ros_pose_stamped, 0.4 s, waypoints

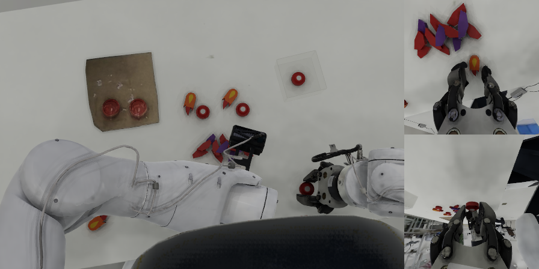R 229 -204 65, 6 33 -94, -98 20 1, 28. L 257 -73 19, 21 -9 -97, -37 -93 0, 31. Camera 187 18 1088, 17 -2 -98, -12 -99 0
right_pose: {position: {x: 0.2287, y: -0.2035, z: 0.0647}, orientation: {x: -0.623, y: 0.763, z: 0.111, w: 0.132}}
right_gripper: {position: 0.0279}
left_pose: {position: {x: 0.2572, y: -0.0726, z: 0.0186}, orientation: {x: 0.976, y: -0.188, z: 0.111, w: 0.023}}
left_gripper: {position: 0.0313}

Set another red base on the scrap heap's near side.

right_pose: {position: {x: 0.2358, y: -0.1663, z: 0.0557}, orientation: {x: -0.621, y: 0.764, z: 0.110, w: 0.133}}
right_gripper: {position: 0.0000}
left_pose: {position: {x: 0.2545, y: -0.0665, z: 0.0239}, orientation: {x: 0.977, y: -0.186, z: 0.106, w: 0.020}}
left_gripper: {position: 0.0324}
